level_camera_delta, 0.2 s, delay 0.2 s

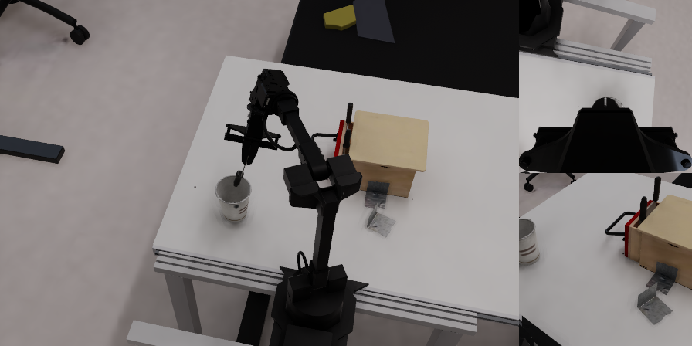R -31 901 741, -23 88 -42, -97 -21 9, 2. Camera 1118, -1 79 62, 100 1 0

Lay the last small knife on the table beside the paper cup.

R500497500500500500498
